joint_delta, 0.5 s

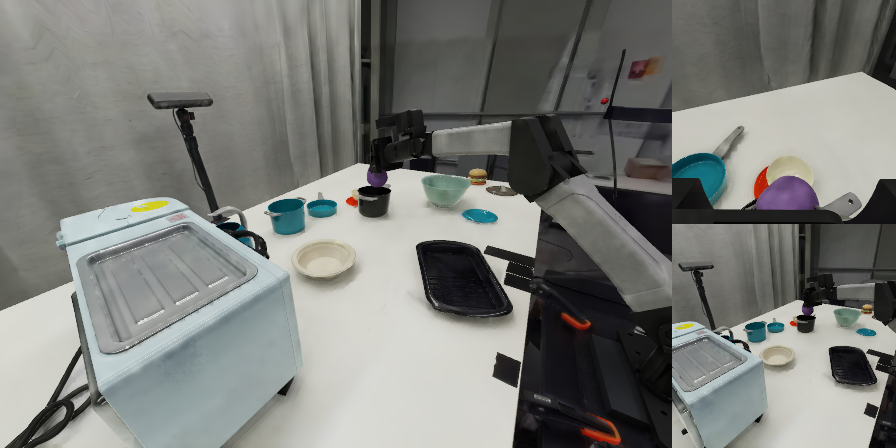R joints -30 145 135 -7 -1 -1, 615 -349 151, 84 -46 -31, -48 -88 1, 44. Camera 265 423 388, 50 -73 -46, -84 -54 -5

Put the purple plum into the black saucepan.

R507505506493505506494
